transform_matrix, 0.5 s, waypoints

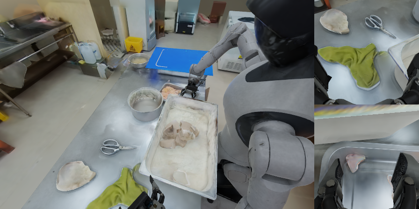R 310 -189 68, 6 78 -63, 100 -4 5, 79. L 352 449 234, 89 -36 -29, -37 -93 2, 121. Camera 252 495 773, 25 -62 -75, -93 -38 0
right matrix: -0.019 0.998 0.062 0.310 0.627 -0.036 0.778 -0.189 0.779 0.054 -0.625 0.068; gripper: 0.079
left matrix: 0.275 -0.374 0.885 0.352 -0.088 -0.927 -0.364 0.449 0.957 0.022 -0.288 0.234; gripper: 0.121

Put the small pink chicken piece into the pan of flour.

right matrix: -0.019 0.998 0.051 0.307 0.630 -0.028 0.776 -0.188 0.776 0.047 -0.629 0.054
